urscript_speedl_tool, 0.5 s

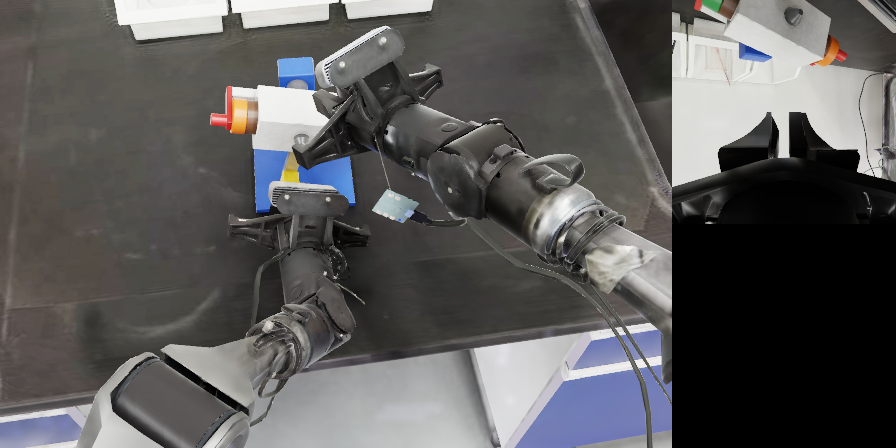R -5 580 515, -54 42 73, -80 0 -60, 7. L -56 765 522, -14 29 95, -97 -25 -7, 20. Camera 819, 0 85 53, 100 0 0

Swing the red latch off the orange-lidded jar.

speedl(in_tool([0.000, 0.001, 0.000, 0.00, 0.00, 0.00]), a=5) # right
rq_move(237) # right
speedl(in_tool([-0.017, 0.072, -0.006, -0.25, -0.20, 0.98]), a=5) # left
rq_move(204) # left
